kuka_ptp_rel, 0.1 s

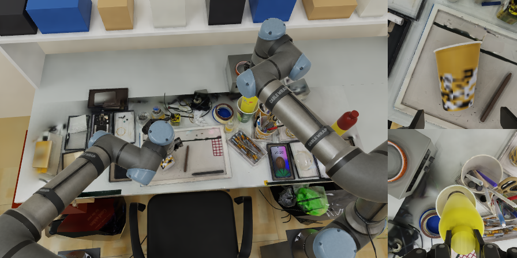R joints -62 -108 -80 -83 90 87, 606 -285 258, -2 0 -100, -87 -50 2, 29. L joints -121 -99 -111 -55 97 -54, 396 90 144, 14 5 -99, 38 -92 0, 88. Camera 5 8 1220, 41 -4 -91, -9 -100 0

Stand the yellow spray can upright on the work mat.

R: PTP_REL {A1 0.42, A2 0.28, A3 1.85, A4 -2.14, A5 0.00, A6 0.42}
R: GRIP(0.2)
